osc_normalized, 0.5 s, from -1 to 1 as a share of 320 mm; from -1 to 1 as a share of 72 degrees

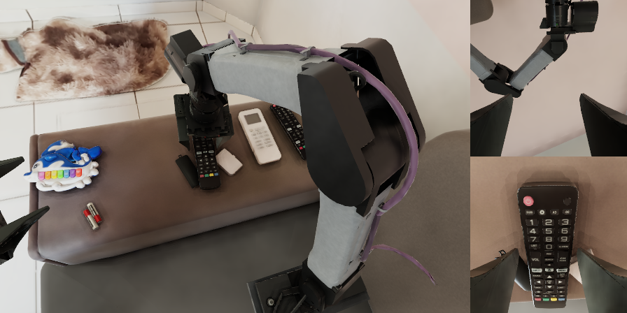R 349 -103 23, 17 -2 -99, -11 -99 0, 63. L 238 171 197, 34 -92 -18, 93 31 19, 72. Camera 55 1 586, 38 -26 -89, -29 -95 16

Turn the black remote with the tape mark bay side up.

[0.001, -0.001, 0.000, -0.003, 0.002, 0.001, -0.36, 0.000, 0.000, 0.000, 0.000, 0.000, 0.000, -0.65]
